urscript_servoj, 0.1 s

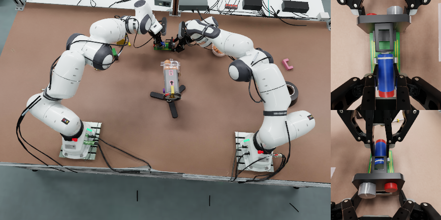R joints 27 67 7 -61 51 139 -97, 670 1 17, 1 69 -72, 100 -2 0, 77. L joints -27 57 -3 -70 -20 133 74, 669 90 43, 0 -32 -95, -100 2 0, 30. Camera -302 10 1276, 36 1 -93, 6 -100 1
servoj([0.4693, 1.1669, 0.1155, -1.0690, 0.8898, 2.4324, -1.7002]) # right
rq_move(33) # right
servoj([-0.4698, 0.9920, -0.0443, -1.2132, -0.3495, 2.3275, 1.2978]) # left
rq_move(170) # left

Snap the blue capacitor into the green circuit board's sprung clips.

rq_move(149) # right
servoj([-0.4690, 0.9990, -0.0627, -1.2122, -0.3673, 2.3451, 1.3052]) # left
rq_move(254) # left
